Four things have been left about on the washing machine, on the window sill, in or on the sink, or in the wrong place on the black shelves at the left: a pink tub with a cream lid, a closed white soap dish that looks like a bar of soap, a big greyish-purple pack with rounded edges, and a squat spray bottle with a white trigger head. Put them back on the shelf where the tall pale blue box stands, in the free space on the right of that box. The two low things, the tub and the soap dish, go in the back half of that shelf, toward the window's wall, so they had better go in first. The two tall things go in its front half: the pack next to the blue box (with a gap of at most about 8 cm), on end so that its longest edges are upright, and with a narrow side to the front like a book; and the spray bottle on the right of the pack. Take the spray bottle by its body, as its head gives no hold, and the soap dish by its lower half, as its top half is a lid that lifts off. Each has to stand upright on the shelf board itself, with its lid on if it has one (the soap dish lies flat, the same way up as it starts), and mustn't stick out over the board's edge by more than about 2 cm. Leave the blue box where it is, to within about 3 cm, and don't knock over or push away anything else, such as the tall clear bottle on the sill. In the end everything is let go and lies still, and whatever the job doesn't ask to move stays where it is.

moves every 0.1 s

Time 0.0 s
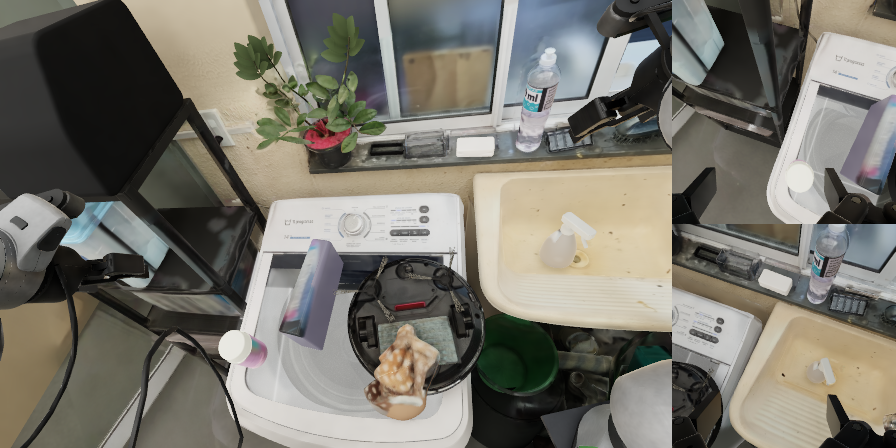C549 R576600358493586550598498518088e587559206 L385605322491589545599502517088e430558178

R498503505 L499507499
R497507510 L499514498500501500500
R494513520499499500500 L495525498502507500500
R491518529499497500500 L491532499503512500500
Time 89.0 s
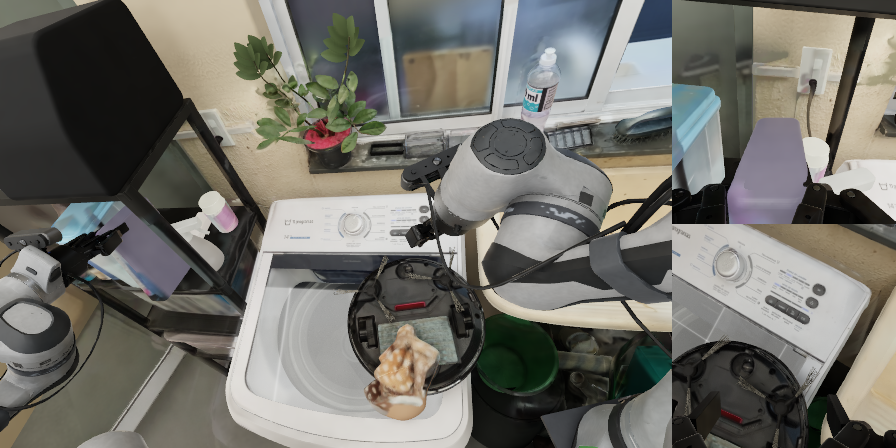C549 R517650357485591538593500536089e595532258 L335630380519533592598491483050e341588212

L489509543499497503490
L487511533499497504490
L486511526499497504490
L485509517501497504490
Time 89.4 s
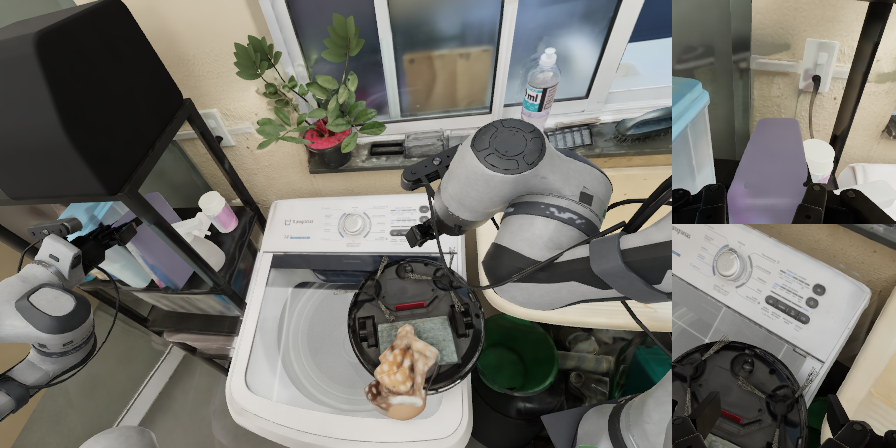C549 R517650357485591538593500536089e595532258 L336635388519534592598490484050e338588222

L484506512502497504490
L484508504503498504490
L484510498505498504490
L484511494507499505490
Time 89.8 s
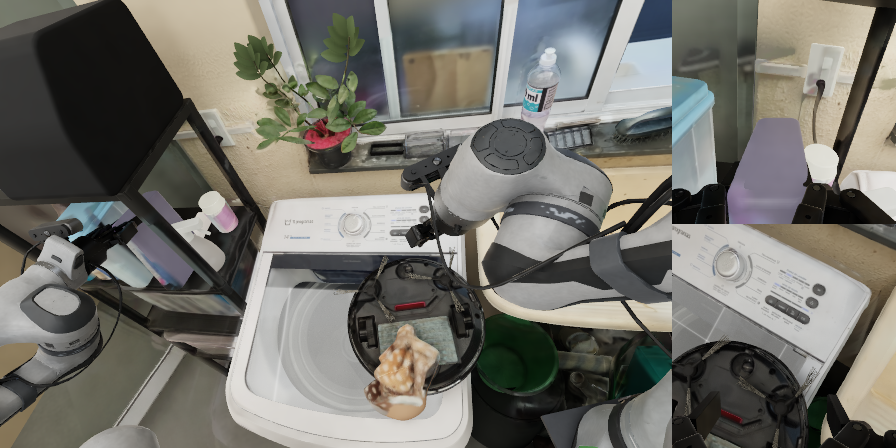C549 R517650357485591538593500536089e595532258 L335636389517532593598488486050e338590222

L486512490507500505490
L488512491506500506490
L490512491506500506490
L492512491505500507490
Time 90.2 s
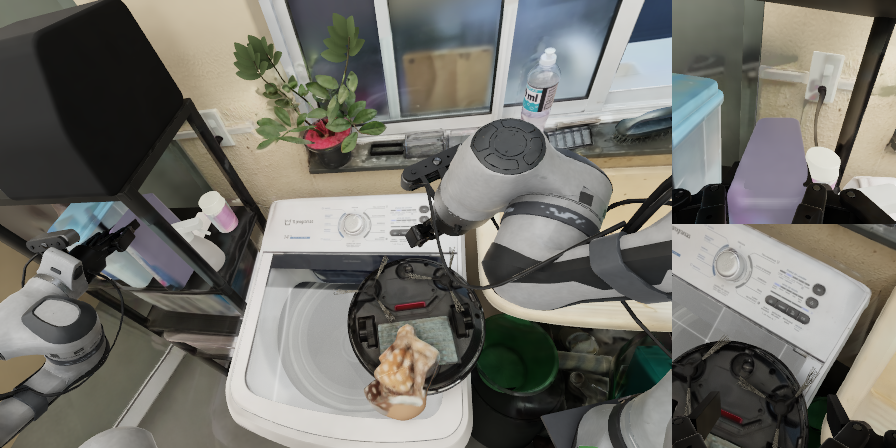C549 R517650357485591538593500536089e595532258 L333637386517526595598487486050e337599218

L492512492505500507490
L493511493504500507490
L493512493504500507490
L493512493504500507490
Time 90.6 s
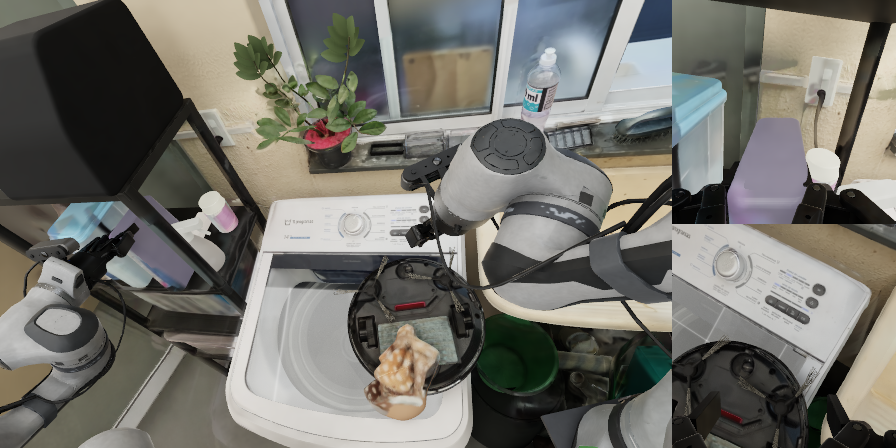C549 R517650357485591538593500536089e595532258 L333638384517521596598487486050e337606215

L494511494503501507490
L494511496502501507490
L495510498500501507490
L496509499499501507490
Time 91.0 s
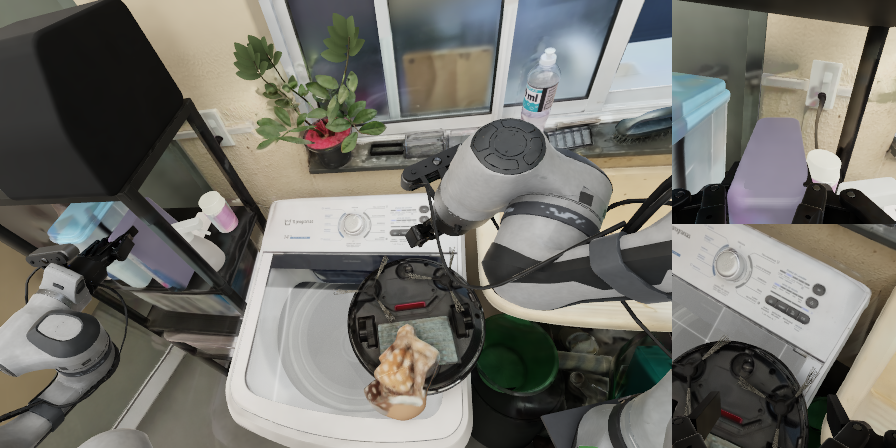C549 R517650357485591538593500536089e595532258 L332638383516518597598487486050e337610213

L496509500499501508490
L496508500499501508490
L496508500499501507490
L496508500498500504490
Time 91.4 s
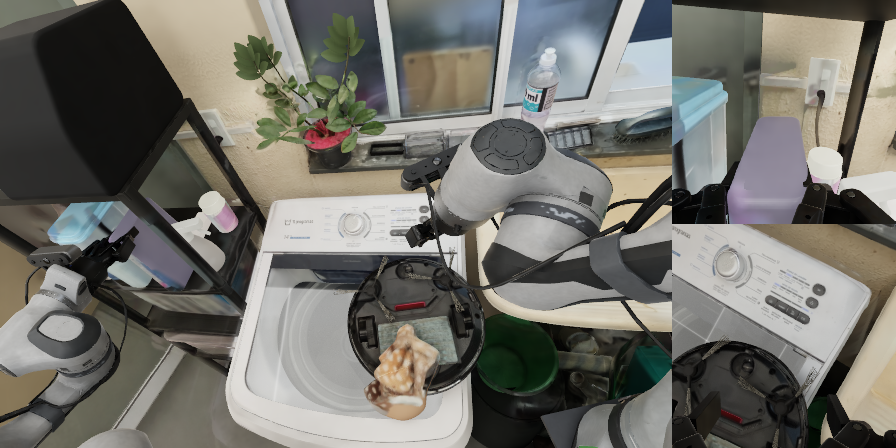C549 R517650357485591538593500536089e595532258 L332639383517518597599492485050e337610213

L496507500498500503490
L496506501
L496506501
L496506501
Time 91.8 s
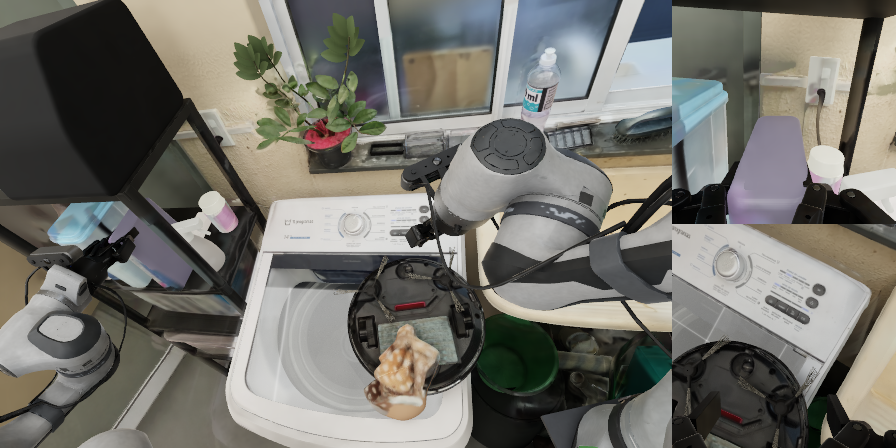C549 R517650357485591538593500536089e595532258 L332639383516518597599494485050e337610213

L497506501
L497506501
L498506500
L498506500
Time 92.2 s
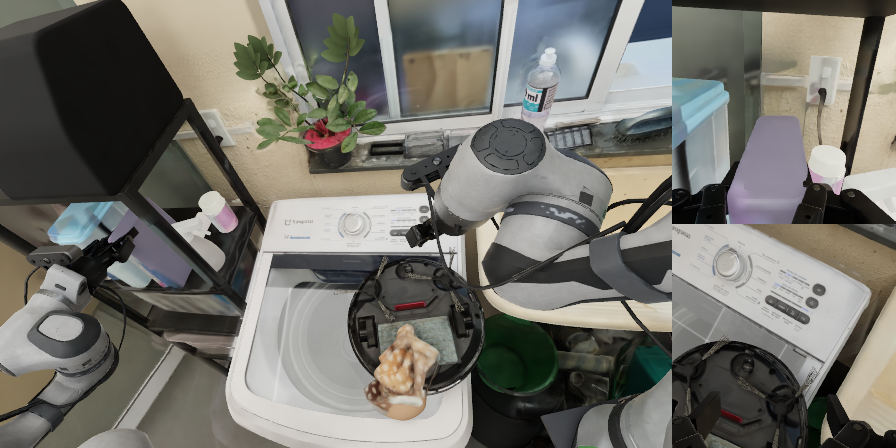C549 R517650357485591538593500536089e595532258 L332639383516519597599494485050e337610213

L498506500
L499506500
L499506500
L499506500499500499521
L499506500499500499521
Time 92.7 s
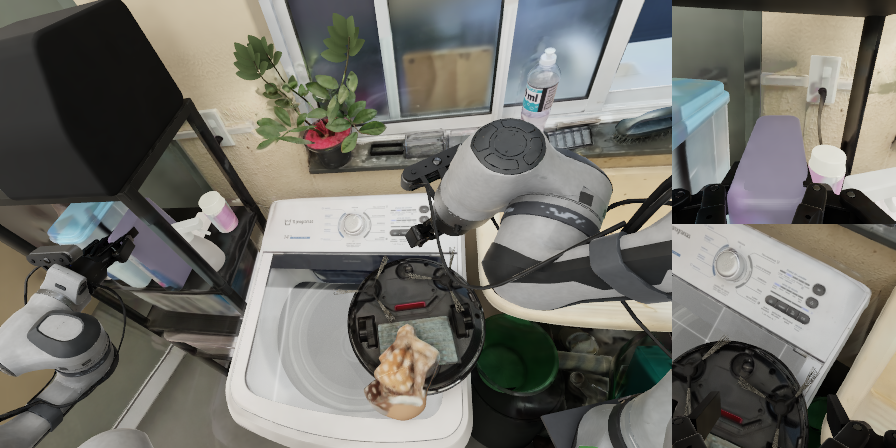C549 R517650357485591538593500536089e595532258 L331639383516519597599495485053e337610213

L499506500499500499521
L501503500499500499514
L505499501
L506497501
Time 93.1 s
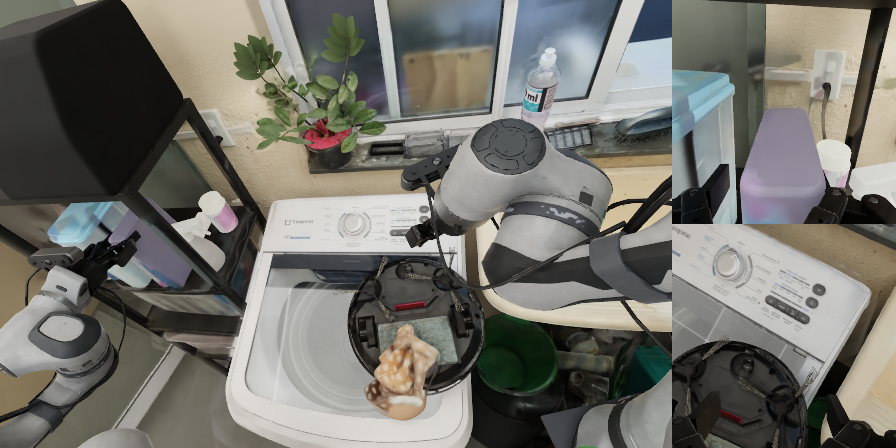C549 R517650357485591538593500536089e595532258 L330641383515520597599495485071e337610214

L505497500
L504497499
L503497499
L502497498
L502497498
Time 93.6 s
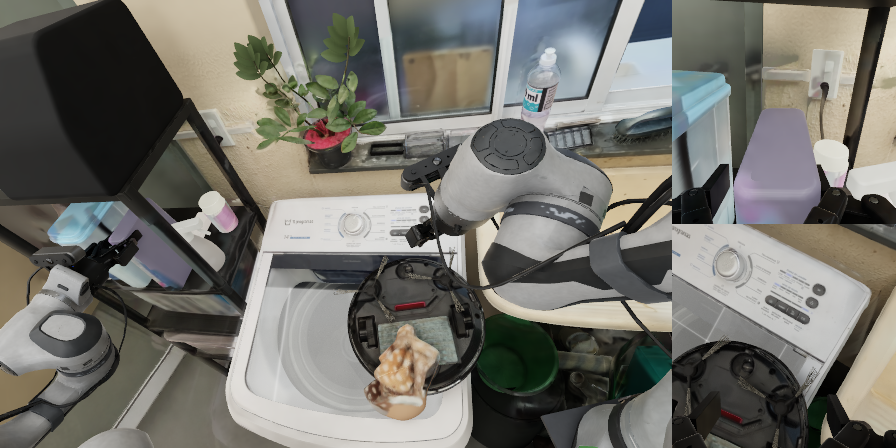C549 R517650357485591538593500536089e595532258 L331641383516520597599495485071e337610214

L501497498
L500495492
L498495485
L496493472
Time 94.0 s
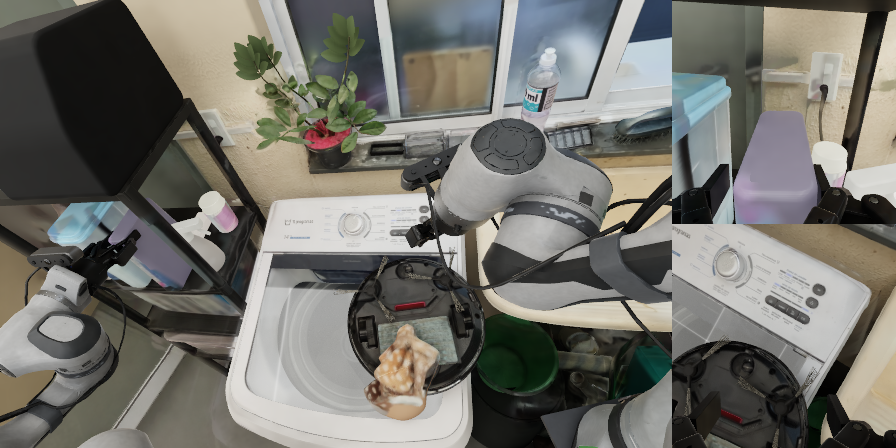C549 R517650357485591538593500536089e595532258 L331640382516520597599494485071e337609213

L495493462
L495492456
L497492457
L499493465
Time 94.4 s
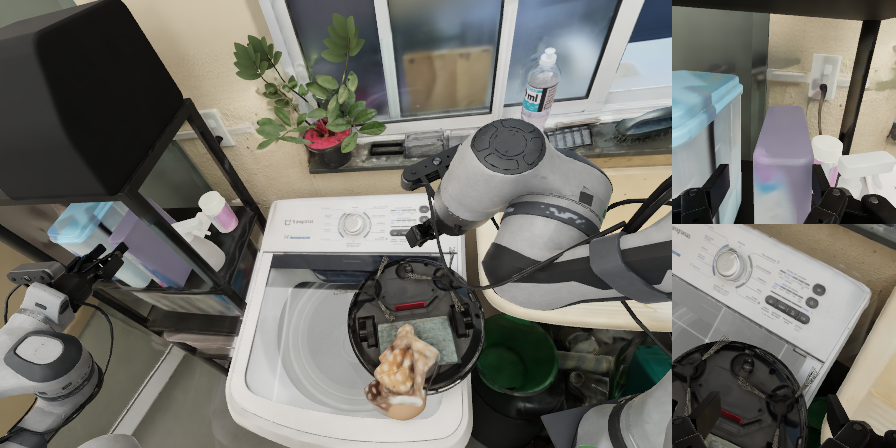C549 R517650357485591538593500536089e595532258 L328638370515520597599492486071e342609201

L501493472
L502494479
L502494484
L501495487
